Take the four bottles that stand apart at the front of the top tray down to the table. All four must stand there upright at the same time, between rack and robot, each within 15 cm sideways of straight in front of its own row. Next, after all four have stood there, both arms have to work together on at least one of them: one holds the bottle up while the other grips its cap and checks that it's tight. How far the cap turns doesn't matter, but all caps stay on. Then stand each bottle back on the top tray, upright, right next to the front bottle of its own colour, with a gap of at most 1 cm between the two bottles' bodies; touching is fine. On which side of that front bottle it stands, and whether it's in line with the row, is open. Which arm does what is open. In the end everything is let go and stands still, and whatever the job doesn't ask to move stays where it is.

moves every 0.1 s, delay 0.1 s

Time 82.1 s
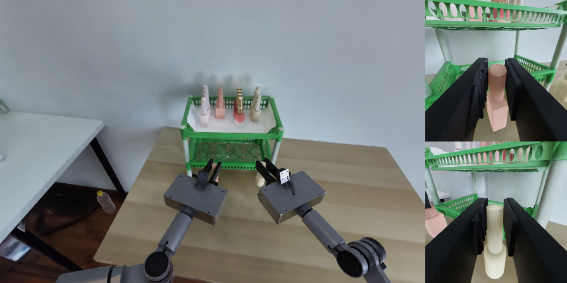C543 R537613353458505591591499542017e603630225 L503614353539503592592501461018e405622267 E500542

R499449497501503501500 L500445498501497498500e519498500
R499455497501503501500 L499453499501497499500e520497501
R500460497502503501500 L501459497
R500478498 L501477499
R500494500e501501505 L500494500
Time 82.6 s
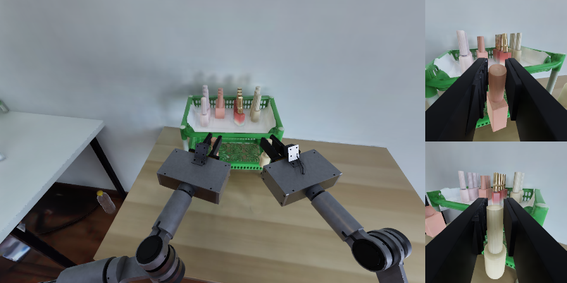C543 R537591351463502593593499537017e586628224 L502590352535501594594501465018e413621269 E500542

R500500500e505502504
hold
hold
hold
R499491500 L501493500501498499500
R498483501 L501485501501497499500
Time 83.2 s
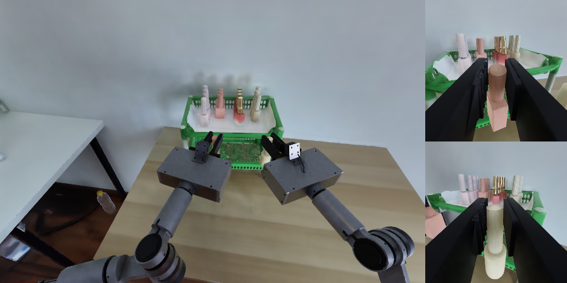C543 R537589351463502593593499537017e585628226 L502589352534501594594500466018e415620270 E500542

R498471503503500501500 L502476503502496499500
R498463504504500502500e494500525 L503470504503495499500
R498469509503501502500e497500531 L504474509502496499500e516484519
R499475514503501501500 L504479513502496499500e511482523
R499484514 L503485514
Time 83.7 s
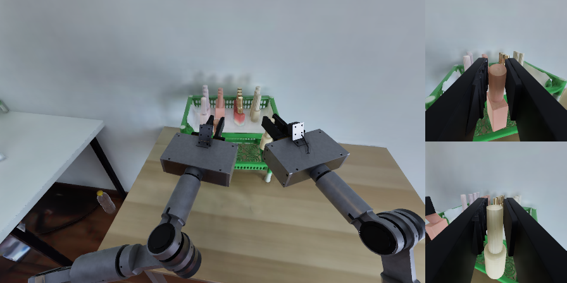C543 R536574354464497593593500536017e581628236 L503576356527497596596500473018e422615274 E500542

R500493512499500500500 L502493514499500501500
R500495512 L502495513
R500495512e506499522 L501496513
R500496510499500499500e508500521 L501497511499500500500e498489514
R500498510 L501499512e498488515
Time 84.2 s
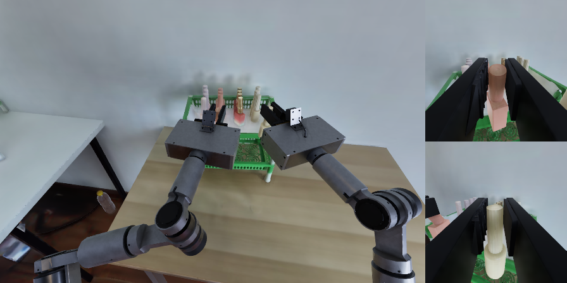C543 R535571361464499593593500536017e580627247 L504573363526498597597500474018e424611280 E500542

R500499512 L501499513499500500500
R500501512499500500500 L501500513
R500500512 L501501514499500501500
R500500512499500499500 L500501514
R500501512e504497516 L501500514499500500500
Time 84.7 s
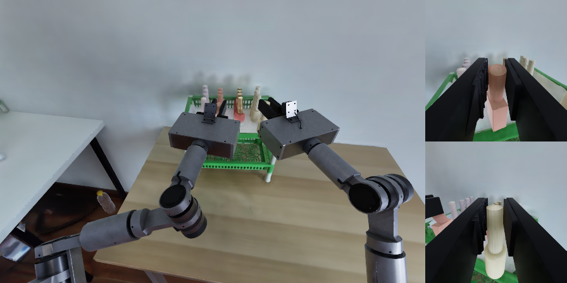C543 R535571367464501593593500536017e581626254 L505574370526501596596500474018e424606286 E500542

R501499513499500500500e504497515 L501500514e499490511
R501500510 L501500511e498490511
R500502509 L500502510499499500500
R500505511 L500505511
R501506512 L501506512
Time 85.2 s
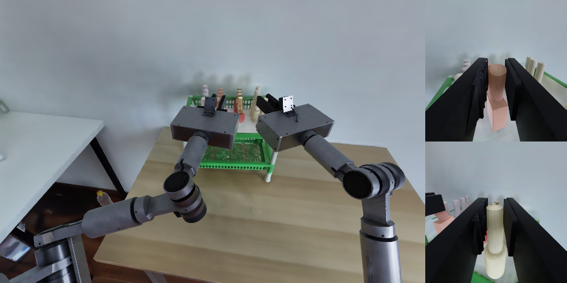C543 R535572372464502593593500536017e582625259 L505574376525502597597500475018e423603289 E500542

R501506512 L500506513
R501506512499500499500 L500505512
R501503508 L500504508
R501504507 L500505507
R500508509 L501507509
